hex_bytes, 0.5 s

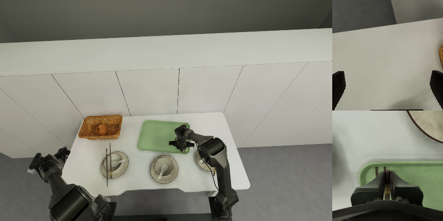R 79 946 450, 6 100 -5, -99 7 15, 7. L -588 777 292, -39 87 32, 21 -25 94, 99. Camera 987, -2 76 65, 100 3 0

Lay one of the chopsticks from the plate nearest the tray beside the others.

7DB83F89F8108077D8FFF800800800800800800000
